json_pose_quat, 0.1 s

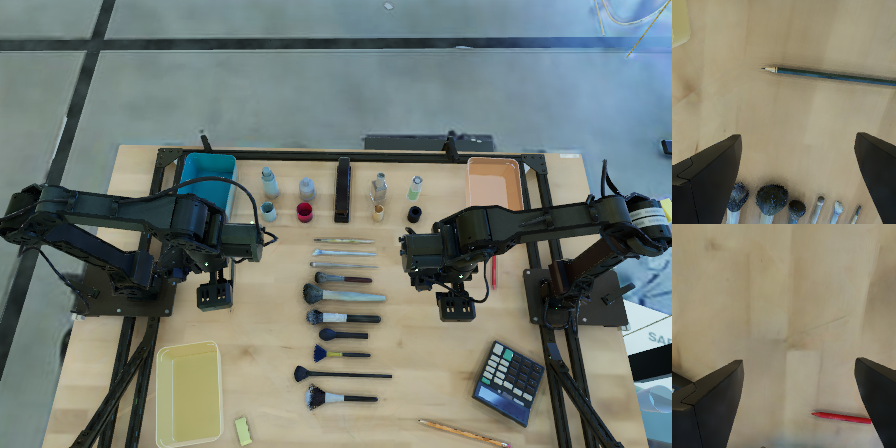R -16 -186 161, 0 -1 -100, 100 3 0, 59. L -6 255 167, 0 0 -100, 99 17 0, 60. Camera -297 22 1046, 41 1 -91, 2 -100 0
{"right": {"position": [-0.016, -0.186, 0.161], "rotation": [0.001, 0.697, 0.717, -0.002], "gripper": 0.059}, "left": {"position": [-0.006, 0.255, 0.167], "rotation": [0.001, 0.644, 0.765, -0.001], "gripper": 0.060}}

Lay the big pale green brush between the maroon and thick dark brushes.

{"done": true}
